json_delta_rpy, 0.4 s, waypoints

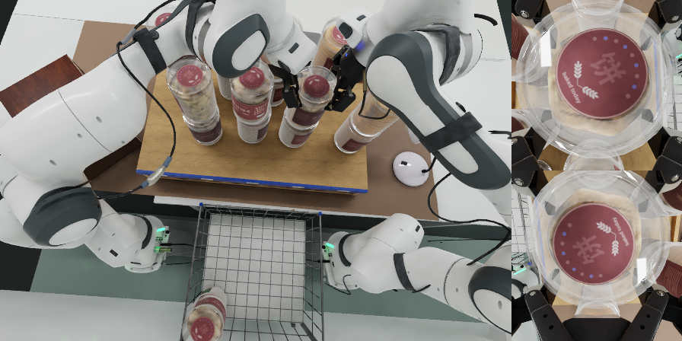R 392 -187 392, 2 20 -98, 100 -2 1, 87. L 394 -111 391, 0 -44 -90, -100 -1 0, 88. Camera 2 -1 970, 27 -2 -96, 8 -100 4

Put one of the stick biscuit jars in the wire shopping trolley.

{"right": {"position": {"x": -1.1, "y": 6.2, "z": 1.8}, "rotation": {"roll": 0.2, "pitch": 0.7, "yaw": 0.6}}, "left": {"position": {"x": -1.1, "y": -5.4, "z": 0.9}, "rotation": {"roll": -1.0, "pitch": -0.3, "yaw": -0.7}, "grip": 0.99}}
